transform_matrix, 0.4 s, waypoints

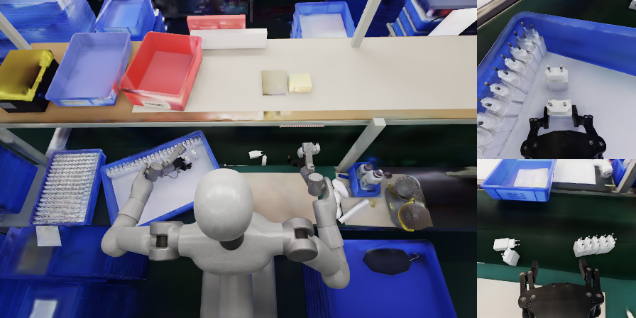R 455 -315 161, 83 11 -55, 14 -99 1, 71. L 498 283 34, 57 -43 -70, -66 -75 -8, 38. Camera -155 -43 1313, 46 2 -89, 0 -100 -2
right matrix: 0.547 0.139 0.825 0.455 0.081 -0.990 0.113 -0.315 0.833 0.006 -0.553 0.161; gripper: 0.071
left matrix: 0.492 -0.656 0.573 0.498 -0.506 -0.751 -0.425 0.283 0.709 -0.080 -0.701 0.034; gripper: 0.038

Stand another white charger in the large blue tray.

right matrix: 0.548 0.139 0.825 0.455 0.082 -0.990 0.112 -0.315 0.833 0.006 -0.554 0.161
left matrix: 0.494 -0.656 0.571 0.498 -0.505 -0.751 -0.425 0.281 0.708 -0.078 -0.702 0.032; gripper: 0.058
